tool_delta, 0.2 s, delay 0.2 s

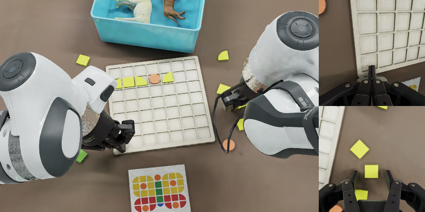R 184 844 443, -6 98 18, 92 -1 39, 54. L -78 841 338, 36 93 4, 93 -36 9, 0. Camera 860, 0 89 46, 100 0 0

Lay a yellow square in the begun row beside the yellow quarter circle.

R501499503501500500500 L494498509499500499501
